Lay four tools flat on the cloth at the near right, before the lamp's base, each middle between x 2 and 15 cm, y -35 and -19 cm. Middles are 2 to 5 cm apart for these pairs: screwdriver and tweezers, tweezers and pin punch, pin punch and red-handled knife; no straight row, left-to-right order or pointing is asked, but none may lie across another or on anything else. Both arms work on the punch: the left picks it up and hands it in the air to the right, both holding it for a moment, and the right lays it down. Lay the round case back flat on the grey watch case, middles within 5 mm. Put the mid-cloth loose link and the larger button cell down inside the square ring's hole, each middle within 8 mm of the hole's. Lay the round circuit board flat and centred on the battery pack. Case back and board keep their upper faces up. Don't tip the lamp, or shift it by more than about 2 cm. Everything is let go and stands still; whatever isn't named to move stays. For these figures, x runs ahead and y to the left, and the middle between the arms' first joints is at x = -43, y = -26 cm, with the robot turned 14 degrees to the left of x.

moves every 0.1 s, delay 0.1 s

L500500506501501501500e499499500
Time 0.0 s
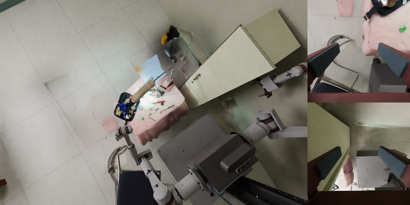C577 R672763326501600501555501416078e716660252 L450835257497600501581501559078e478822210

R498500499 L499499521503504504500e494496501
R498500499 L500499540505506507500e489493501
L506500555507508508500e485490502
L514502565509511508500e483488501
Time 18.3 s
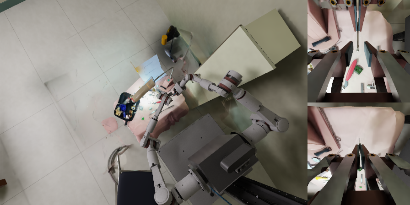C577 R551855345483598488558500418003e596706309 L540849336531592522557500418024e490802240

L498498499
hold
hold
L477510485498500503500e490507490
L430528448493500510500e469523464
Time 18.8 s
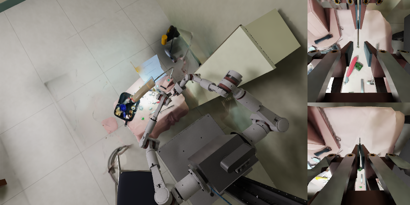C577 R551855345483598488558500418003e596706309 L531851330527594520557501418024e484806233

L400538419490499514500e456531444
L420529430492499511500e464524451
L466512469496500505500e485509478
L495502495
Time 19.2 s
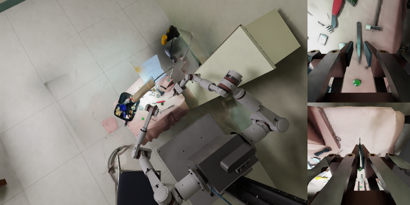C577 R551855345483598488558500418003e596706309 L505862308515598510558500418024e475812221

hold
hold
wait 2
R500509500e496508500
R500524501e490521500
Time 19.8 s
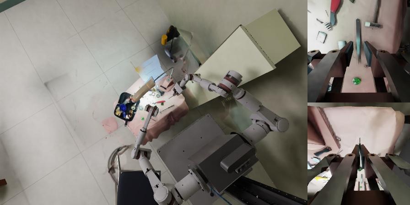C577 R551856345483598488558500418003e595708309 L505861308515598510558500418024e474812221

R501527499e490524499
R502514498e495512500
R501503499
hold
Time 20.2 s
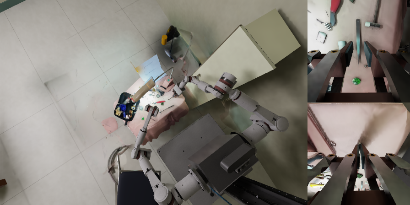C577 R551863345483598488558500418003e593713311 L505861308515598510558500418024e474812221

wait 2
R500501500
R500502500
R500503500499501499498e507498514
R500503500e510497519
R499502500
R500500500
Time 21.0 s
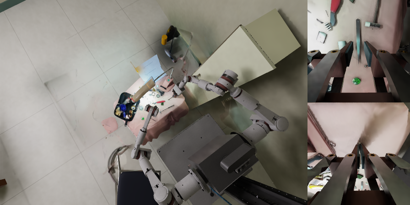C577 R551864345484598487557499418003e595713313 L505861308515598510558500418024e474812221

hold
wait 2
R500500500500500500518
R500500500500500500518
R500500501500500500514
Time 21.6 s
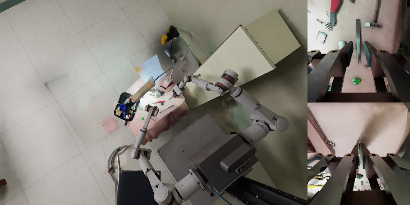C577 R551863344484598487557499418016e595713314 L505861308515598510558500418024e474812221

hold
hold
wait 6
R501495500e501495498
R504479501501499500500e504483493
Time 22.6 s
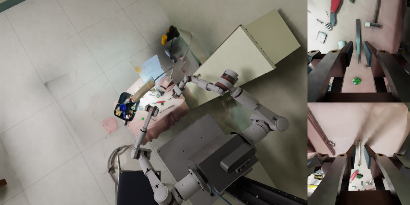C577 R551863344484598487557499418019e596710312 L505861308515598510558500418024e474812221

R507460502502499499500e508468486
R512444500e513456478
R517432497502499499500e518448470
R523426493503499498500e524444462
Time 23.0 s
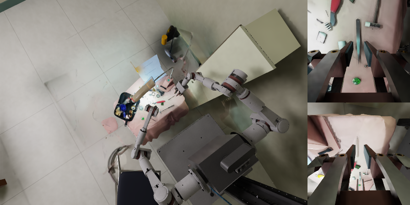C577 R557841344486598489558499419019e602695304 L505861308515598510558500418024e474812221

R528425488503500498500e528446456
R532429483503500497500e531450452
R533436480503500497500e532457451
R531445479503501498500e531465452
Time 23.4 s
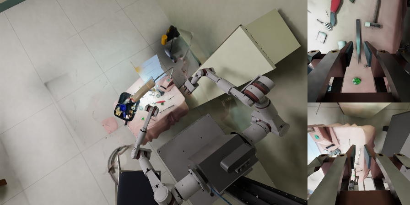C577 R571811336491599492559499419019e613675286 L505861308515598510558500418024e474812221

R529456480503501499500e527474457
R523469484502500499500e521483467
R513483491e512491482
R505493497e505497493
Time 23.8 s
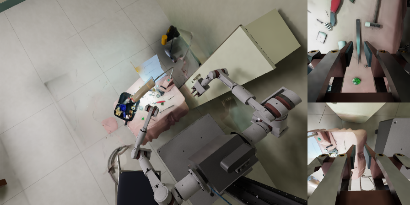C577 R581797329492600495558500419019e622666272 L505861308515598510558500418024e474812221

hold
hold
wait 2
L500501500500500500496
L500502499
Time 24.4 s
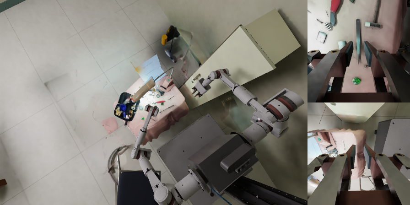C577 R581797329492600495558500418019e623665271 L505861308515598510558500418024e474812221

L499502500
L499503500
L500503500501499500500
L500503499
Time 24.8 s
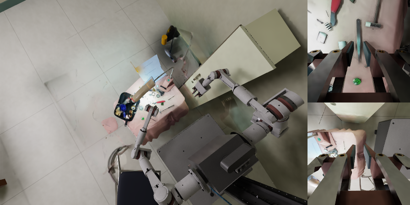C577 R581797329492600495558500418019e623665271 L505861309515598511558501418022e474813221

L500503499
L500503500
L500502500
L500502500
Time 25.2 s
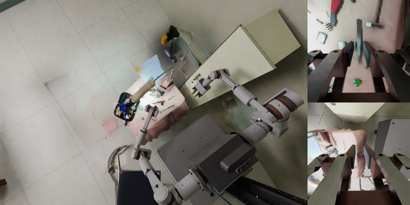C577 R581797329492600495558500418019e623665271 L506862308515598512558501418022e474813220

L499503500
L499503500
L500503500
L500502500
